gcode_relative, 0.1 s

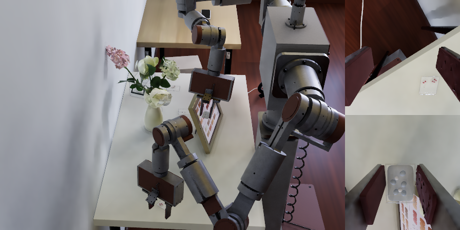R 288 53 238, 13 20 -97, 96 -27 7, 29. L 436 432 121, 3 4 -100, 82 -57 0, 61. Camera 339 1498 1289, 4 -80 -59, -100 -5 0

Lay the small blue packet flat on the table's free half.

T1 G91 G1 X23.3 Y13.4 Z-32.2 A1.0 B0.6 C-9.1 S24.3
T2 G91 G1 X0.0 Y0.0 Z0.0 A0.0 B0.0 C0.0 S60.8
